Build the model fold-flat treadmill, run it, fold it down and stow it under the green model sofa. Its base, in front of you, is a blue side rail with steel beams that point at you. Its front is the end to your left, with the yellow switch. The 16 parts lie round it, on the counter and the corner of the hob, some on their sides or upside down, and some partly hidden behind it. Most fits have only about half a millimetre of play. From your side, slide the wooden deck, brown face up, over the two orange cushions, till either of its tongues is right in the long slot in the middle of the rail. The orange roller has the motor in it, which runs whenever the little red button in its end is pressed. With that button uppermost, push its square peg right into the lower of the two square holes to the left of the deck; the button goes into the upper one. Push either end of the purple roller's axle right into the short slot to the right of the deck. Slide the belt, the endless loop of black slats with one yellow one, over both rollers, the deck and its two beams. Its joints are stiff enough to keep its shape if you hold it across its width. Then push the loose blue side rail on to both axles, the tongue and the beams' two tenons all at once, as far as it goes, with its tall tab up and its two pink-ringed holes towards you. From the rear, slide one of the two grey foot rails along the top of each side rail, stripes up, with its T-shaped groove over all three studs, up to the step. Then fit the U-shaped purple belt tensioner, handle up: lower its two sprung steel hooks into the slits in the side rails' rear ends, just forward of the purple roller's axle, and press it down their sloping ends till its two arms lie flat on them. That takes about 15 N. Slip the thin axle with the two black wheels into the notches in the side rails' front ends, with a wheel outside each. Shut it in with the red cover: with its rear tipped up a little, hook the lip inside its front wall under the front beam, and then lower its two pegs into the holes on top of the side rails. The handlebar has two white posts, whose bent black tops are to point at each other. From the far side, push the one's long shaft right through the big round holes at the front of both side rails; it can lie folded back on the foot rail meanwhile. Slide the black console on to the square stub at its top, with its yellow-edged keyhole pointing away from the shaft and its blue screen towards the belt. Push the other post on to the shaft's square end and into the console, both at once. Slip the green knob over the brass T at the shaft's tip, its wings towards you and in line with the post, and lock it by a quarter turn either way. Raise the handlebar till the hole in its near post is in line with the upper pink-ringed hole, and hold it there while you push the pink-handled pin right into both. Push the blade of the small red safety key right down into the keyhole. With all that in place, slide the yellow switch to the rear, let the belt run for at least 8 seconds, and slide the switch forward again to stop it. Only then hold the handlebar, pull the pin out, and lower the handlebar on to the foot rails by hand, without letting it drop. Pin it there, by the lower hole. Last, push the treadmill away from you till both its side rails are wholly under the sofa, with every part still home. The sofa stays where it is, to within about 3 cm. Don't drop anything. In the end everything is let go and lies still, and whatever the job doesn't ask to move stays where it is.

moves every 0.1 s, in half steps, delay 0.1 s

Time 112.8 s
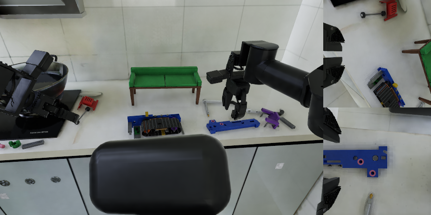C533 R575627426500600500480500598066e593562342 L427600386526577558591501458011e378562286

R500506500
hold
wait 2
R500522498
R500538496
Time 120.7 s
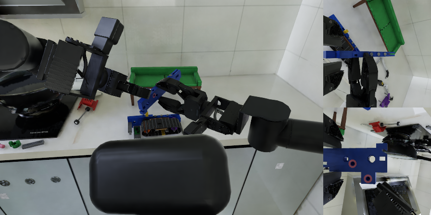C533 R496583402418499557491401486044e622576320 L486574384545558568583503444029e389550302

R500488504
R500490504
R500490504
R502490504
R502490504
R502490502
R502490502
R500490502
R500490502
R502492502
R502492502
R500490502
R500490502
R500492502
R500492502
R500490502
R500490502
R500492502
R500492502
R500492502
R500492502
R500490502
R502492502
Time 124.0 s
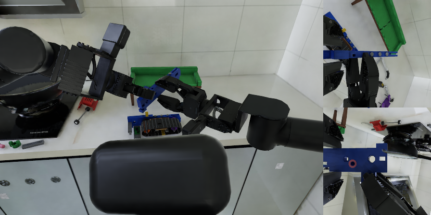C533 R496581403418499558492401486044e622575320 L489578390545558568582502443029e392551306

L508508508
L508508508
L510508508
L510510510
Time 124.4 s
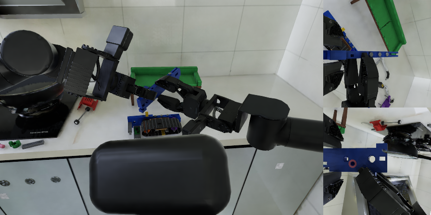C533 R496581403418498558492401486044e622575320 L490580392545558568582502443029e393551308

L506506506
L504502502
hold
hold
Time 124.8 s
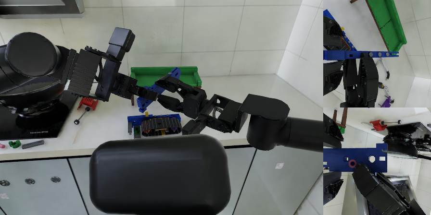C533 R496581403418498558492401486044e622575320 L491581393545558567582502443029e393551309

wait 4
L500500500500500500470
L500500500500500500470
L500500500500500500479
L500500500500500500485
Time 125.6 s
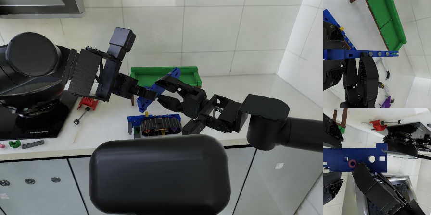C533 R496581403418498558492401486044e622575320 L491581393545558567582502443016e393551309

L500500500500500500484
L500500500500500500484
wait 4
R500500500502500500514
R500500500502500500511
R500500500500500500509
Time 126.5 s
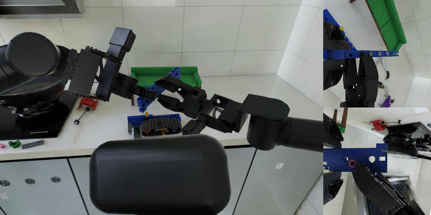C533 R496581403418497558492402484050e622575320 L491581393545558567582502443016e393551309

hold
R500504500
R500504500
R500504500
R500504500
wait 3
R510504492
R521504485
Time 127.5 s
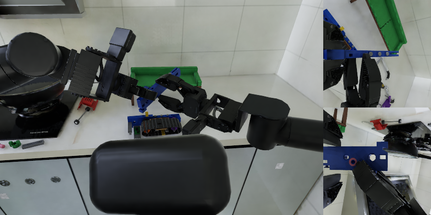C533 R497581403419498558492401485053e623575318 L491581393545559567582502443016e393551309

R533504474 L492494490498514502490
R540504466 L485488481496528504490
R544502464 L477504489498530506490
R544502462 L478528495498530506490
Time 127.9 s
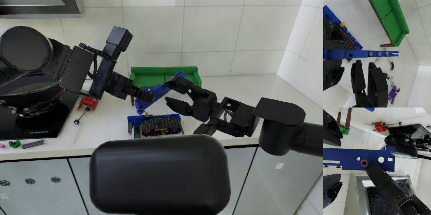C533 R506581397419498558492401485053e628576311 L489581390554561558571503430016e392553308

R540504470490504504500 L482560495496530506490
R533504478482510509500 L482572501496528504490
R521500481484510507500 L486562501496522504490
R515498487484510507500 L490562502496518504490e494540510
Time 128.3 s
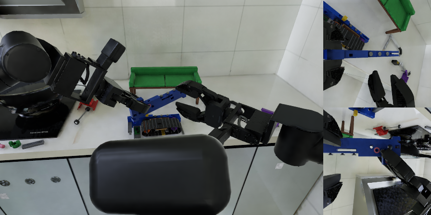C533 R513582393422501563495400496053e632577302 L486593389562565544556503417016e390558308

R514498491482510509500 L492566506498522504490e495542512
R516500491484510507500 L490574506496522504490
R518500493484512507500 L492574508496522504490
R516500493482512509500 L489576512496522504490
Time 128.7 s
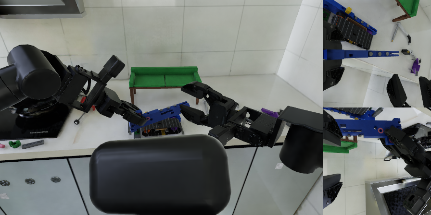C533 R517583392428506569502401510053e633577298 L485606390567567532541503409016e390565310

R516498493482512509500 L489576513496520504490
R518498495482512509500 L491576518496522504490
R520500495480512509500 L493574522496524504490
R518500497482510507500 L491568520496522504490e521536529
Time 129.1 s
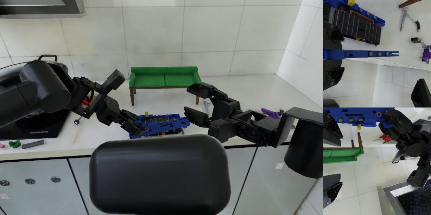C533 R521584391433511573509403523053e634576296 L483618393569569521527502404016e392569313

R522500497480514509500 L493560526496518504490e525534531
R528502499475518513500 L494554534498516502490
R530500499473518513500 L496538534500508502490
R532500502473518513500 L493528528
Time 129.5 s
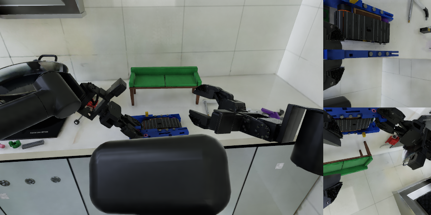C533 R527587391441523577522412542053e634574295 L482630400570571511515501401016e396575319

R532498506475518511500 L497510514
R534500508473518511500 L500504504
R535500512473520513500
R537498514475520513500
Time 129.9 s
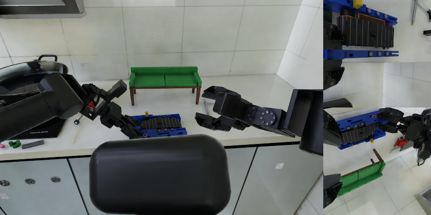C533 R533590391449535578536426557053e634572296 L481631402570571511515501401016e398576321

R537500512473518513500
R537502514473520513500
R537502516473520513500
R537504514473520513500
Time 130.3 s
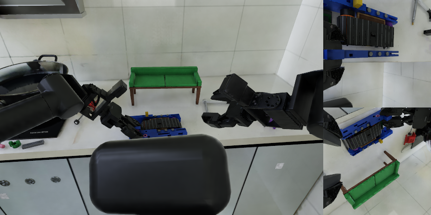C533 R540592392455548576550443566053e633569299 L481631402570571511515501401016e398576321

R539504514471520513500
R537504514471520513500
R539504516471520513500
R539506516471520513500e489500525
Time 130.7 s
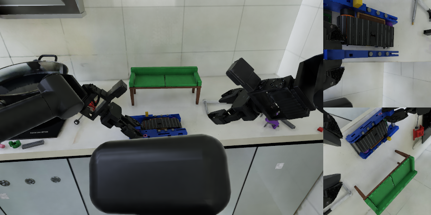C533 R547595394460560569563463568053e631567302 L481631402570571511515501401016e398576321

R537506516471520513500e489502527
R535510514471520515500
R537510512471522515500
R537512512469520513500
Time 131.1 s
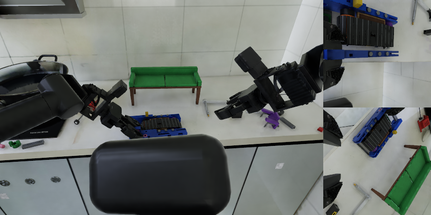C533 R554597395463570561575485564053e629566307 L481631402570571511515501401016e398576321

R524506509482512507500
R522504509492508504500
R520508503492506502500
R522508503492506502500
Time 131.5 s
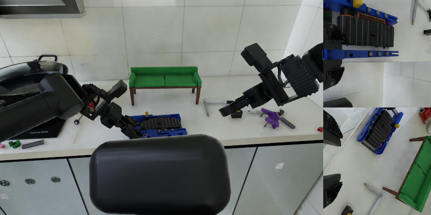C533 R558598397464575555580494560053e628565309 L481631402570571511515501401016e398576321

R518506505494504502500
R514506503496502502500
R514506503496504502500
R514508501494504502500
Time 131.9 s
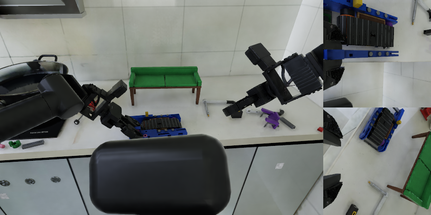C533 R561598397464576554581498558053e628565309 L481631402570571511515501401016e398576321

R516508503494504502500
R512506503
R506504500
R502504500e500492494
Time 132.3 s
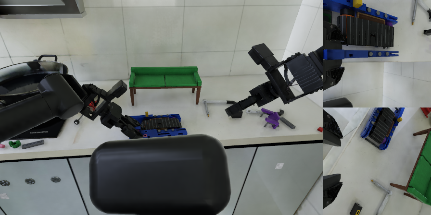C533 R563599398464577553582500557053e628565309 L481631402570571511515501401016e398576321

Re500492494
hold
hold
hold
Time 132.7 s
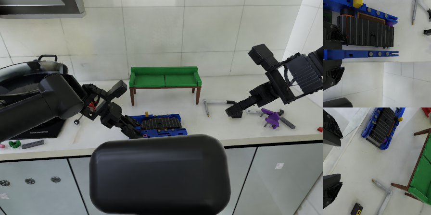C533 R563600398464577552582500557053e628564308 L481631402570571511515501401016e398576321

L492500500
L484502499
L484502501
L486502503
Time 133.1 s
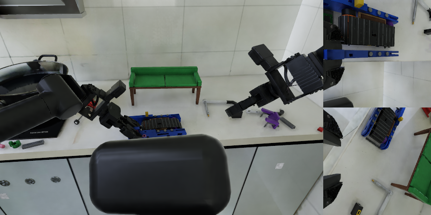C533 R563600398464577552582500557053e628564308 L480631402570571511514501401016e398576321

L484502503498500500490
L482502503
L486502509
L489502512
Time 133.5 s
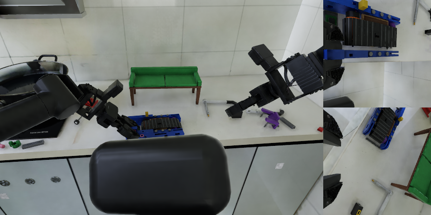C533 R563600398464577552582500557053e628564308 L478631402570571510514500401016e397576320

L494502510
hold
hold
hold
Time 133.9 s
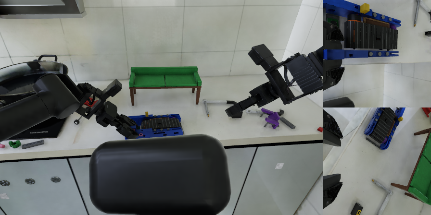C533 R563600398464577552582500557053e628564308 L477631403570571510514500401016e398576321

L498502500
L500502500500496500490
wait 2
L502502498
L504502498
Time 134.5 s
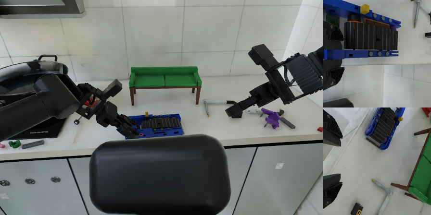C533 R563600398464577552582500557053e628564308 L477631404570571511516500401016e398576321

L508502500
L512502501
L512502501
L510502498
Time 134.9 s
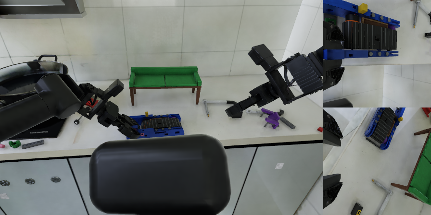C533 R563600398464577552582500557053e628564308 L479631404570571511516500401016e398576321

L508502498
L508502500
L506502498
hold
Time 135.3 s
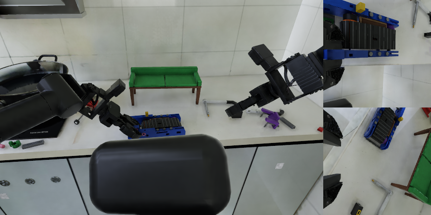C533 R563600398464577552582500557053e628564308 L480631404570571511516500401016e399576322

hold
hold
L500502504
L498502510500502498490
L497502512
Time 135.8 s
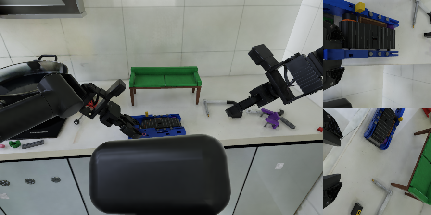C533 R563600398464577552582500557053e628564308 L480631404570571511515500401016e399576322

L495502514
L495504516
L495504514
L495502514
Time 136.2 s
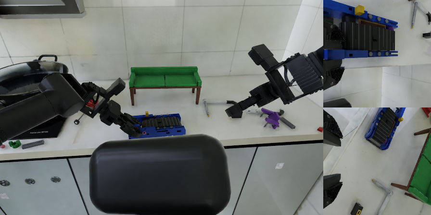C533 R563600398464577552582500557053e628564308 L480631406571570510515500401016e401576323

L493502516
L493502514
L496502508
L496502504
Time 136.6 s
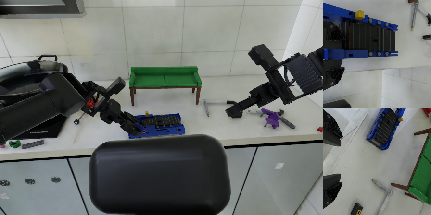C533 R563600398464577552582500557053e628564308 L480631408571570510515500401016e402577324

L496502504
L496502504
L498502502
L498502502
L498502502
L498502502
L498502502
L498502502
hold
L498502502500500502514
L498502502500500502512
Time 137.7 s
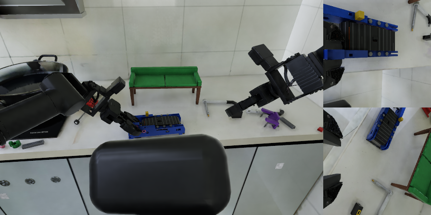C533 R563600398464577552582500557053e628564308 L480631409571570511515500401016e402577324

L498500502500500500510
L502496500500500498505
L502496498
L502496498
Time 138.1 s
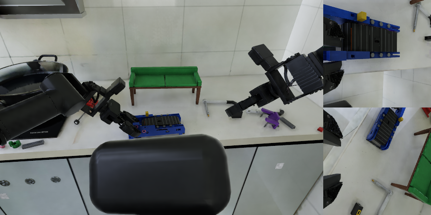C533 R563600398464577552582500557053e628564308 L479632409570571511515500401027e402577324

L502494498
L504494496
L494484496
L484474493
L470458493
L464448492
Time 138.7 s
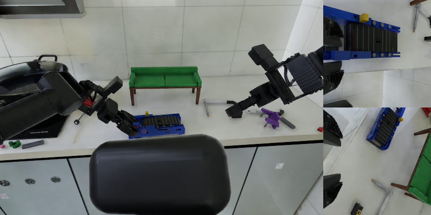C533 R563600398464577552582500557053e628564308 L475629408570571510515500401027e401575324

L461450518502502498505
L462458542502500500505
L474472539
L486482537500500500505
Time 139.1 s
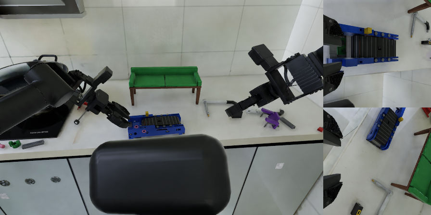C533 R563600398464577552582500557053e628564308 L468622413570571511516500401031e403573325

L492492540
L492496540
L495498530
L497496522
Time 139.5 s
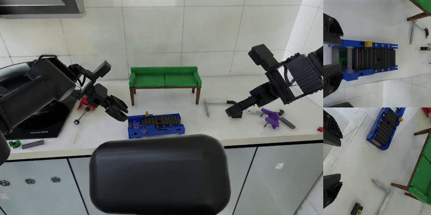C533 R563600398464577552582500557053e628564308 L465621421570571511515500401035e409573329

L503500516
L505504512
L508506510
L508504510
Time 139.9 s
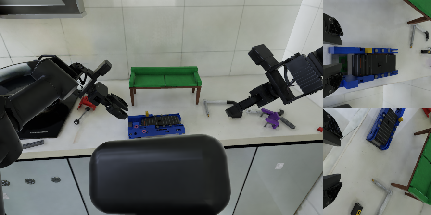C533 R563600398464577552582500557053e628564308 L466622424570571511516500401035e414574332

L508504510
L508504510
L506500504
L504498500
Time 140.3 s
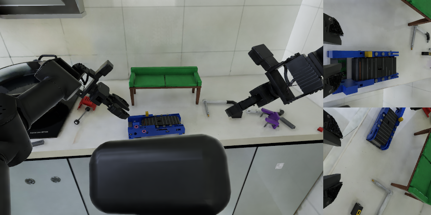C533 R563600398464577552582500557053e628564308 L466623426570571511516500401035e417575334

L502496498
L504496498
L504496498
L504496498
L504496498
L504496498
L504496498
L502496498
L502496500
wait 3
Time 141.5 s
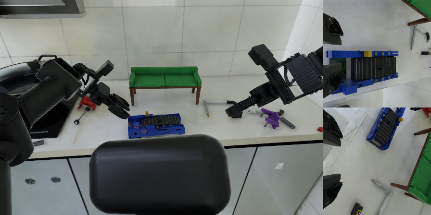C533 R563600398464577552582500557053e628564308 L467623426570571511515500401035e418575334

hold
L516512501
L528522503
L532524500
L526522499
L518518501
